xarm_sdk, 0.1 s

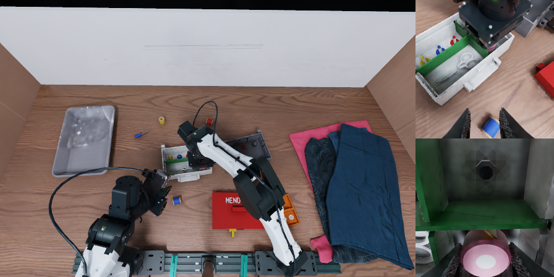R 347 30 26, 2 -1 -100, 15 -99 1, 33. L 224 144 155, 59 -47 -66, -56 -82 8, 21. Camera 41 18 876, 45 -1 -89, 0 -100 1
right.set_servo_cartesian([346.8, 30.4, 26.1, 179.4, -0.8, 8.7])
right.set_gripper_position(309)
left.set_servo_cartesian([223.8, 144.3, 155.3, 173.0, -48.6, -29.0])
left.set_gripper_position(200)

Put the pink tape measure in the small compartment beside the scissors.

right.set_servo_cartesian([343.7, 28.3, 22.9, 179.1, 0.0, 8.6])
right.set_gripper_position(250)
left.set_servo_cartesian([223.9, 144.4, 155.4, 172.8, -48.6, -28.9])
left.set_gripper_position(197)
